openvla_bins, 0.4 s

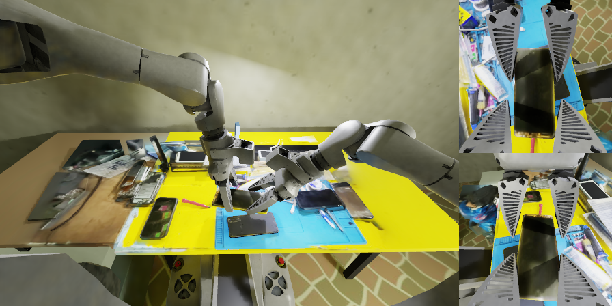R 71 152 608, -64 54 55, 17 -60 78, 82. L 9 142 612, 20 80 57, -18 60 -78, 97. Base. Camera 575, 1 -80 -61

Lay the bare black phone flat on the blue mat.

128 128 128 128 128 128 87 126 124 126 128 128 128 218 128 128 128
